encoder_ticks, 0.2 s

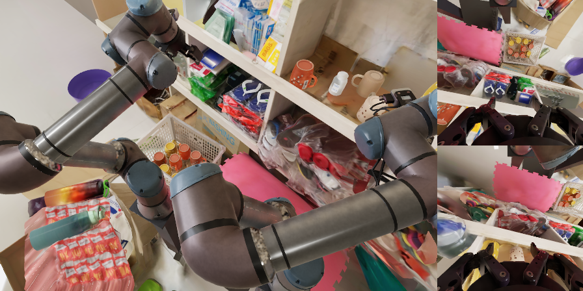R joints 45 -126 111 -94 -71 -41, 375 -340 1106, 46 2 -89, -1 100 2, 88. L joints 71 -126 111 -103 -81 -16, 380 333 1125, 49 -1 -87, 0 100 -1, 88. Camera -248 -144 1723, 49 28 -82, 49 -87 0
2563,619,3306,980,1245,1581,88,2859,617,3310,876,1123,1867,88

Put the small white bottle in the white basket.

2565,622,3294,1035,1198,1574,88,2859,617,3310,876,1123,1867,88
